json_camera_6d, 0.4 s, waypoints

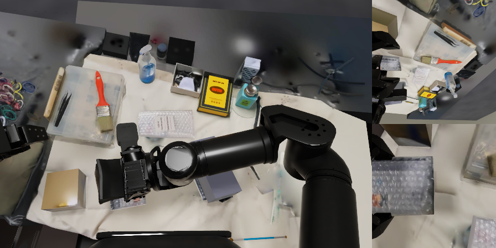R -163 174 756, -28 37 89, 94 -9 33, 82. L -327 33 588, 43 -10 90, 81 -40 -43, 53. Camera 846, 13 -34 -93
{"right": {"position": [-0.163, 0.174, 0.756], "rotation": [-0.201, -0.923, 0.327, 0.940, -0.088, 0.330], "gripper": 0.082}, "left": {"position": [-0.327, 0.033, 0.588], "rotation": [-0.402, -0.910, 0.096, 0.808, -0.402, -0.429], "gripper": 0.053}}

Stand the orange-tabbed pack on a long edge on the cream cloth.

{"right": {"position": [-0.160, 0.111, 0.692], "rotation": [-0.255, -0.914, 0.314, 0.739, 0.025, 0.673], "gripper": 0.041}, "left": {"position": [-0.259, 0.032, 0.583], "rotation": [-0.397, -0.912, 0.100, 0.810, -0.400, -0.429], "gripper": 0.052}}
